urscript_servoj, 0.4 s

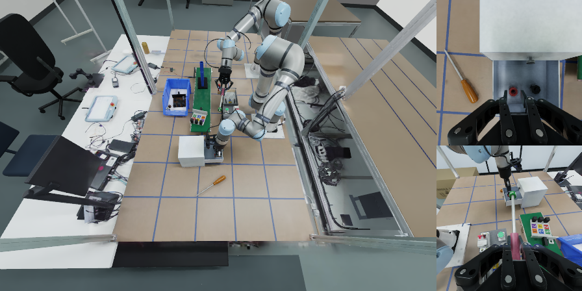R joints 130 -68 93 -146 -66 -35, 397 283 265, 9 62 -78, 99 -14 0, 20. L joints -36 -101 -118 -44 83 49, 434 684 106, 15 1 -99, 7 -100 0, 35. Camera 461 1142 1032, -4 -49 -87, -100 0 5
servoj([2.2690, -1.1904, 1.6218, -2.5424, -1.1458, -0.6082]) # right
rq_move(196) # right
servoj([-0.6324, -1.7655, -2.0674, -0.7765, 1.4476, 0.8517]) # left
rq_move(155) # left

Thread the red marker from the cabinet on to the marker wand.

rq_move(254) # right
servoj([-0.6318, -1.7856, -2.0809, -0.7422, 1.4464, 0.8535]) # left
rq_move(153) # left
